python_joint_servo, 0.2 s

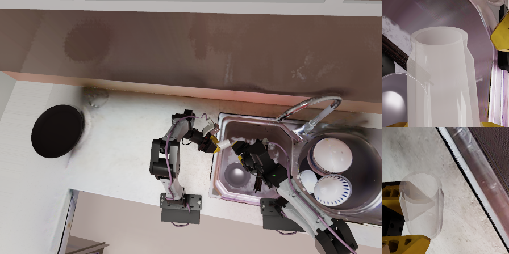R joints 36 57 30 -16 -12 89, 217 -28 330, 46 60 -66, -53 -41 -74, 64. L joints -6 110 65 -67 60 64, 249 60 298, -28 -85 -45, -71 -14 69, 37. Camera 2 -2 1373, 30 17 -94, 6 -99 -16
right.servo_j([0.629, 0.988, 0.524, -0.274, -0.218, 1.548])
right.gripper.move(0.064)
left.servo_j([-0.103, 1.915, 1.127, -1.169, 1.055, 1.120])
left.gripper.move(0.037)

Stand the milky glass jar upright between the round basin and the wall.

right.servo_j([0.628, 0.976, 0.525, -0.230, -0.219, 1.552])
right.gripper.move(0.065)
left.servo_j([-0.110, 1.955, 1.099, -1.213, 1.138, 1.150])
left.gripper.move(0.030)
